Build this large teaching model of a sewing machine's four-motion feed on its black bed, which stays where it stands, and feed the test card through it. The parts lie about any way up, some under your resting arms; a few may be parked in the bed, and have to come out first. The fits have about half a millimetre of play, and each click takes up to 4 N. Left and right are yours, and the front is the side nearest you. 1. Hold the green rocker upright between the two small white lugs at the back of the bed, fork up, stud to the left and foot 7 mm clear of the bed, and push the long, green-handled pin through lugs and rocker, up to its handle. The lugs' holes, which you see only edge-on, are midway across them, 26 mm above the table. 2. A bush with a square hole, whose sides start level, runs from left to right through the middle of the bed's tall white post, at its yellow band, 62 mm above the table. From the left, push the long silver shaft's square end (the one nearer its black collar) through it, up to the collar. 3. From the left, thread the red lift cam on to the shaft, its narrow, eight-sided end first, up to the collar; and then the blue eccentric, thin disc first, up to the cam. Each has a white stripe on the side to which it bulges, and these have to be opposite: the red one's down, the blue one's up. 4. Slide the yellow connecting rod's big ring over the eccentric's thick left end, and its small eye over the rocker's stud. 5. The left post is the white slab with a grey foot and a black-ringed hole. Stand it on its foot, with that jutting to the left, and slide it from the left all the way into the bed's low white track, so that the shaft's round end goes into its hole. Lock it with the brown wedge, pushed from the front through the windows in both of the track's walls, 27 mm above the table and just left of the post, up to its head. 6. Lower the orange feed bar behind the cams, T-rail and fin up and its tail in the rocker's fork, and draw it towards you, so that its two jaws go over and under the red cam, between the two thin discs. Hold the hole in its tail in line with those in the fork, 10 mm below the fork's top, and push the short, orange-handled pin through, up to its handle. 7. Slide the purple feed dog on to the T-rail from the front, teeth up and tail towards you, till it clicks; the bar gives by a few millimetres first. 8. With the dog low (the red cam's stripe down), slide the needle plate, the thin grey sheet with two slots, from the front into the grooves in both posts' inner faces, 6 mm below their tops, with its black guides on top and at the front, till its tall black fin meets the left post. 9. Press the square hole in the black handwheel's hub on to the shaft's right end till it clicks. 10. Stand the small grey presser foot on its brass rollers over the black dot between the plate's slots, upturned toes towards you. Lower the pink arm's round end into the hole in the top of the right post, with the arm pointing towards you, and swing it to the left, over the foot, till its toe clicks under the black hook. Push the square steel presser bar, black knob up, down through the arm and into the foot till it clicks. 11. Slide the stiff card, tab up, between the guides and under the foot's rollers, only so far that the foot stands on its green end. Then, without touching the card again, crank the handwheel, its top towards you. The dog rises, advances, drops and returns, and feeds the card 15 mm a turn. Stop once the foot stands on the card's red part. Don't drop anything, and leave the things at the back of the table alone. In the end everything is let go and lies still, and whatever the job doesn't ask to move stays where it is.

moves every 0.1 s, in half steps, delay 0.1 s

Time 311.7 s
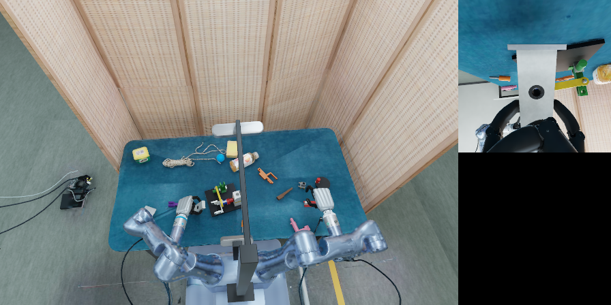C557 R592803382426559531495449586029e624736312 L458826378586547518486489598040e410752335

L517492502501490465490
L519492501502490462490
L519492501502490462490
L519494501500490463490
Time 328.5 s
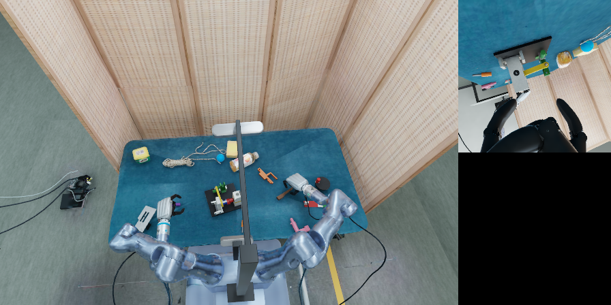C557 R578840406454585474447498585030e606739345 L434813376580543542470468590051e398752320

R497506499 L441472492509498525500
L445474496507496521500
L447476495507496521500e480478472
L439474493507496526500e477476467
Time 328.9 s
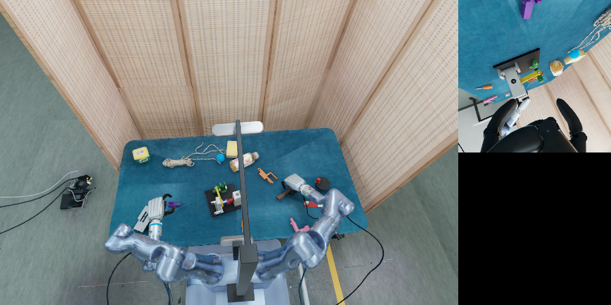C557 R577842407455585472446499584030e605740346 L423809375571553546473459587051e395747318

L446478493507496521500
L450476496507498521500
L449476494506498524500
L447476495508496523500e486480471
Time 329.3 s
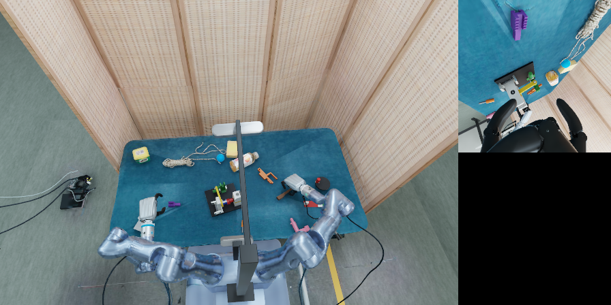C557 R577842407455585472446500584030e605740346 L412804374561561551479451584052e392744314

L471486498504498511500e488488470
L477490496502500508500
L477490496503500510500
L473490497504498511500
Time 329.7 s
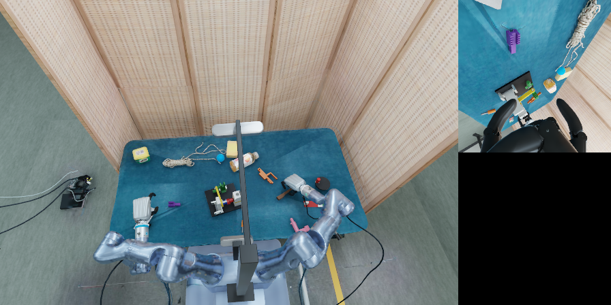C557 R577842406455585472446500584030e605740346 L405801373554565554483446583052e390741310

L480490497503498510500
L485492497502500508500e494492481
L487492498501500506500e493492479
L486494499501500506500
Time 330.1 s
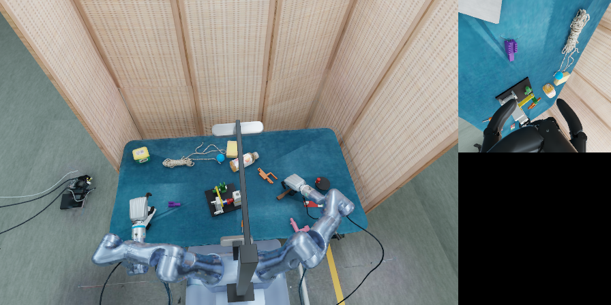C557 R577842406455585472446500584030e605740346 L401799373549567556485444581052e390740307

L487494498
L487496498500500504500
L492496498
hold
